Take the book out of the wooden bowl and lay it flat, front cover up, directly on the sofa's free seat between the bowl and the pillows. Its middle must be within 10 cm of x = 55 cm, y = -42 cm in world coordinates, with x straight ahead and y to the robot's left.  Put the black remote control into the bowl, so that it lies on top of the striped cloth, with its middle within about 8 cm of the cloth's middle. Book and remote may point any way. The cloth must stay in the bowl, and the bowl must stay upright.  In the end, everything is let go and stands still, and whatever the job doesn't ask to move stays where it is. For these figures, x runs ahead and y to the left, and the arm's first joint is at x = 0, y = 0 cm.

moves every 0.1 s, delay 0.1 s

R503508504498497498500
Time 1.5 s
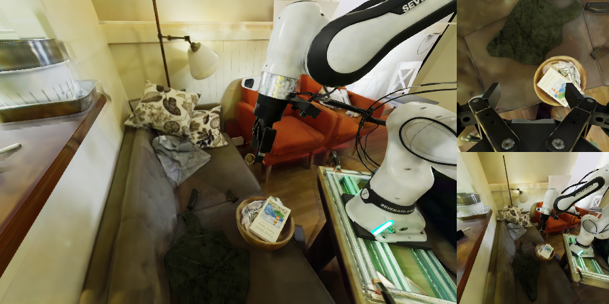C538 R520581345481597483501517599084e641474336

R506516509495495496500
R510528515491491493495
R513536519488488491495
R509532517489489491495
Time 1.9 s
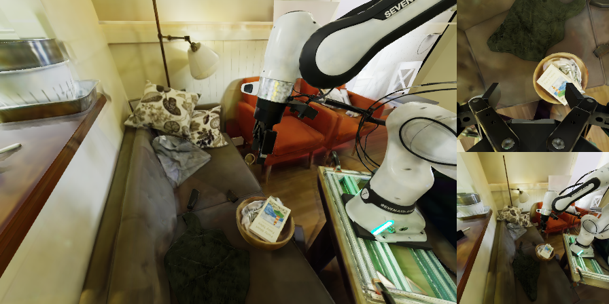C538 R524588348487596477495523597080e636473337

R506532518489488491500
R505532518488487490500
R503528516489488491500
R503531519489488491493
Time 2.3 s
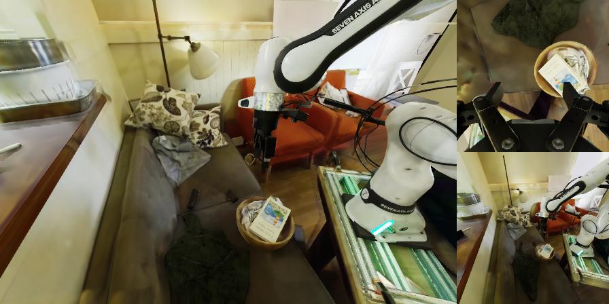C538 R529598354499594466488534593079e624473341

R504534520488487490493
R503530518489488491494
R503533521489487491500
R504535522488487490500
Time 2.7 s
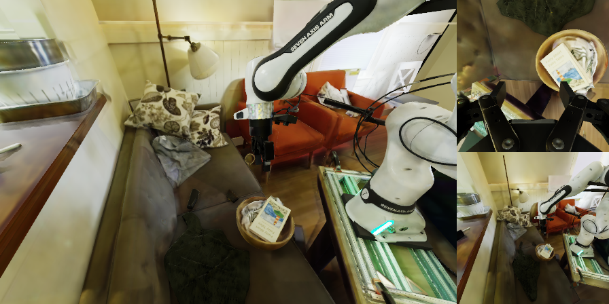C538 R532608359512590457480544588072e608475343

R503530521489488491500
R504533524488488491493
R505535525487488491493
R503531522488489492495
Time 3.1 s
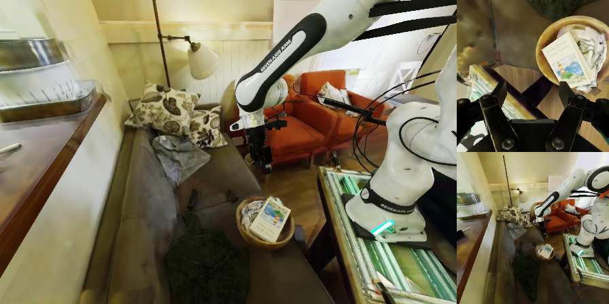C538 R536617364526583451475555580065e592481346

R504534524488489491500
R504535524487488490500
R503531521488489491500
R504534522487488491493
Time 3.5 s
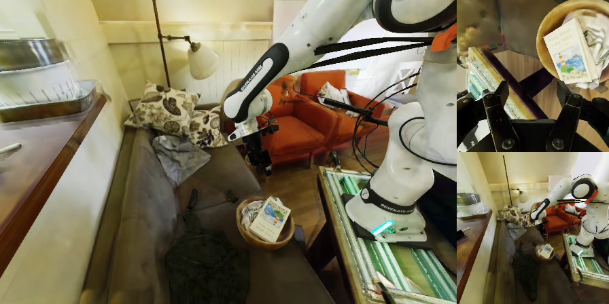C538 R540627370539575446472565571065e577492350

R505536524487487490493
R505532523488488491495
R507534525488487490500
R508535527487487490500
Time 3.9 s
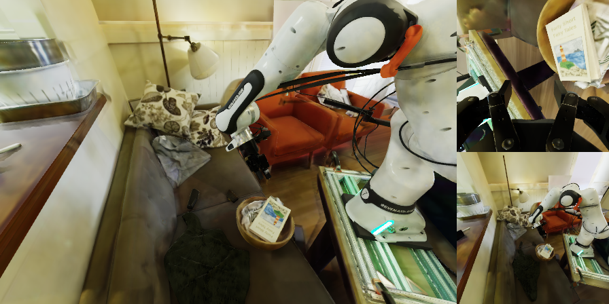C538 R543639376553563443471576558058e564507357

R506531525488488491500
R506534525488488491491
R506537525488488491491
R505534524489488491493
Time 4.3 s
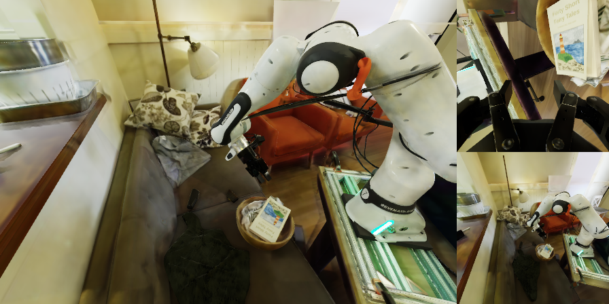C538 R547648381562554443472583548049e558521362

R504538522490490492500
R503541521491491493500
R502537518492492494500
R500537514494494496500
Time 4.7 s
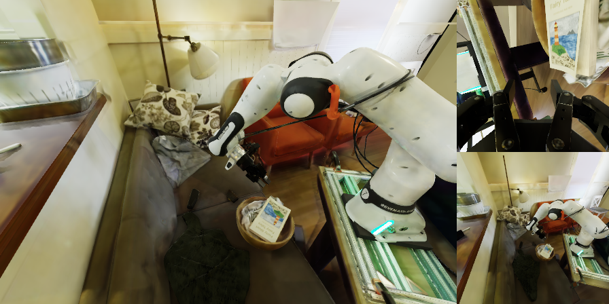C538 R549659385571545445475588540049e554537367

R498533511495496497500
R496528509496497498500
R496523508497498499500
R496518507
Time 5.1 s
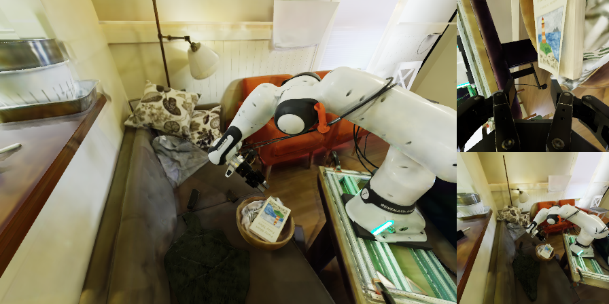C538 R550670386573542446475590537049e553549369

R497513506
R497510505
R497508505
R498508504
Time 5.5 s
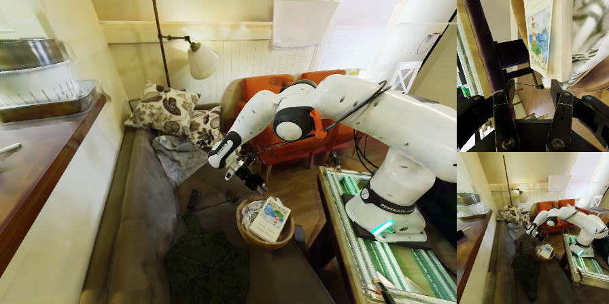C538 R549674387573542447475590536049e553554370

R498508504
R498508503
R498505503
R498502503
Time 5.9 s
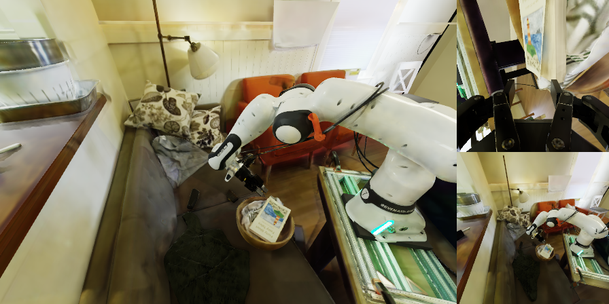C538 R549677387574542447475590536049e553557371

R498499503
R498498503
R499498503
R500499502
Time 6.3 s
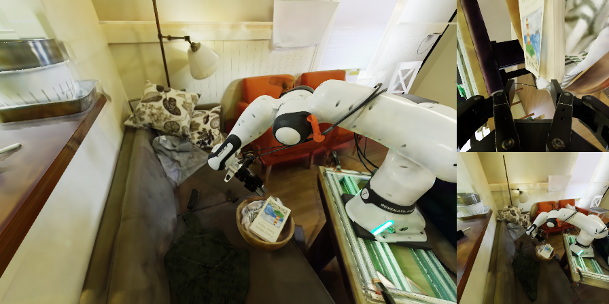C538 R549677388574541446475590535049e554558372

hold
hold
hold
hold
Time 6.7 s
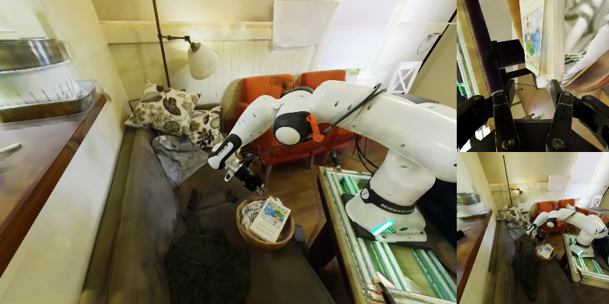C538 R549677388574541446475591534049e554559372

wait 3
R507503495
R515506489
R522508484
R526510480
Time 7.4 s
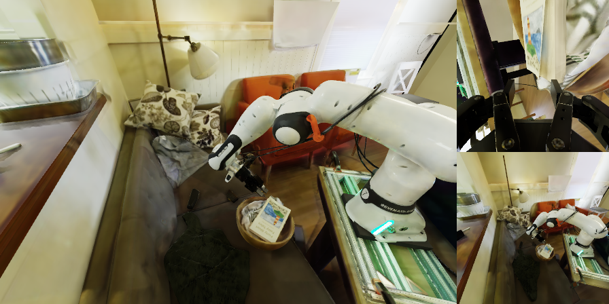C538 R551678386574539446477591534049e554559372

R526508479
R525503480
R522499482
R520497483501501503500
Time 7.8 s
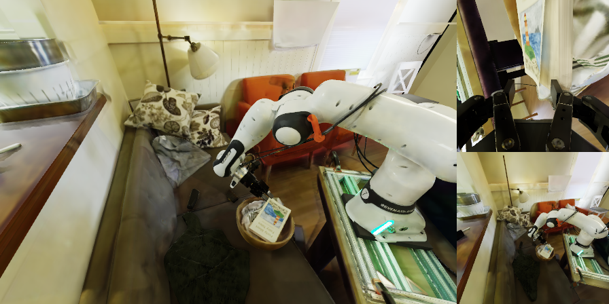C538 R558682382575538446478591534049e553557370

R515496487500501503500
R511497490500501504500
R508488492500500504500
R507480492501500504500
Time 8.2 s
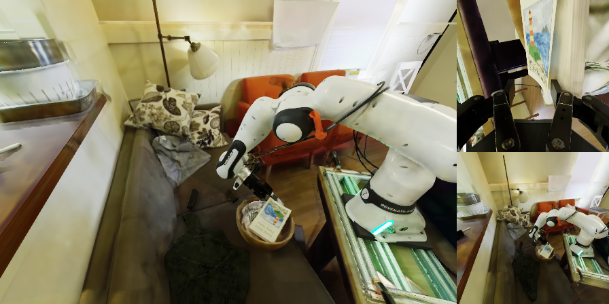C538 R561681379575538446479591534049e553553370

R509470490500500504500
R511463488501500504500
R513463488500500504500
R515465488500500504500
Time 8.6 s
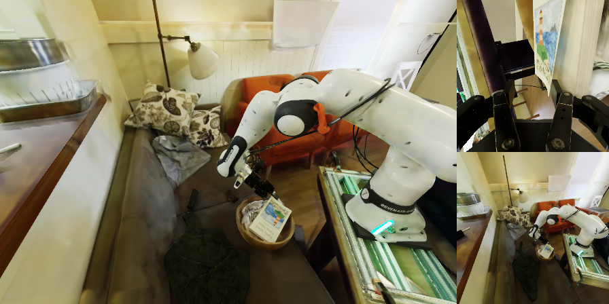C538 R562674377575538446478591535049e553547369

R507480490500500503500
R500495491500499503500
R491508491501499503500
R487515490501499503500
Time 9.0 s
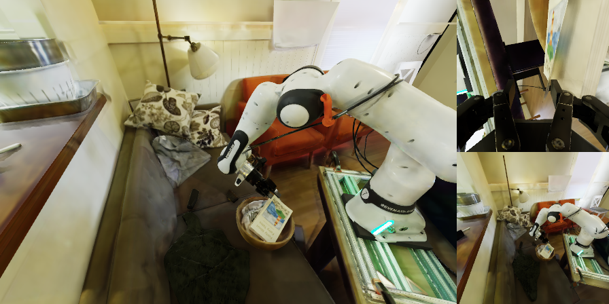C538 R562671375574539446478591534049e553542367

R485517491
R486519492
R488519492
R490517492
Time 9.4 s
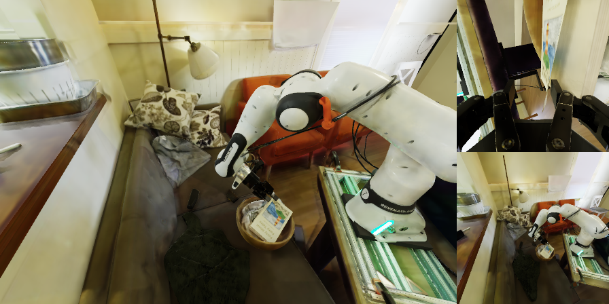C538 R558675373575540447476591534049e552545367

R491515493
R493511494
R495509493
R497508492
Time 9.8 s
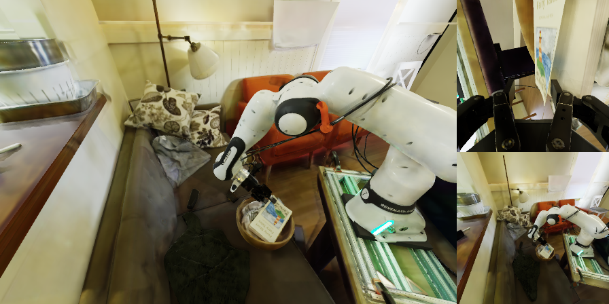C538 R557677372575540448476591534049e552547366

R498508490
R499509490
R498508492
R498507494501502502500
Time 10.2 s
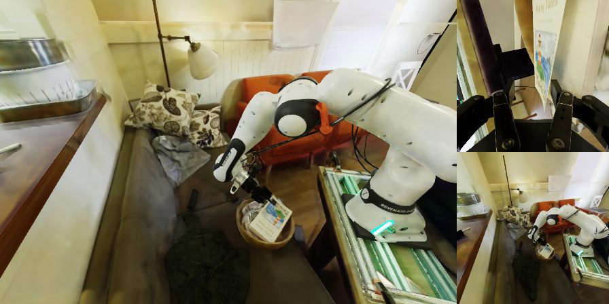C538 R557678370576539447476591534049e551548366

R498506496501503502500
R497506496501503502500
R497505497501503502500
R498505497501502502500
